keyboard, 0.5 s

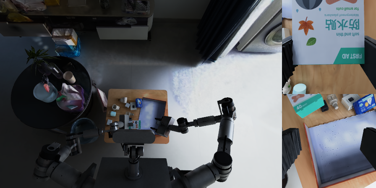R 127 1322 244, -57 77 28, 45 1 89, 72. L -70 1376 247, 32 93 16, 0 17 -99, 66. Camera 1529, 1 94 35, 100 -1 0

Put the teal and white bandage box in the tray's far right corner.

R> a8 f1 w1 i1 q1 j1 L> a1 r1 w2 x40
